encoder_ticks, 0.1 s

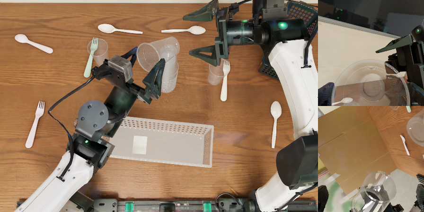R joints 8 104 101 -47 -66 66, 407 -48 327, 14 93 -33, -47 -23 -85, 91. L joints -31 63 35 39 2 -17, 331 54 353, 84 -52 17, -55 -79 27, 72. Camera 25 35 904, 33 -1 -94, 0 -100 1
2136,3234,3193,1510,1301,2801,91,1698,2765,2442,2497,2073,1858,72

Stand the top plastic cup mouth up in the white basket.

2139,3229,3178,1499,1335,2616,92,1653,2691,2428,2344,2009,1875,71
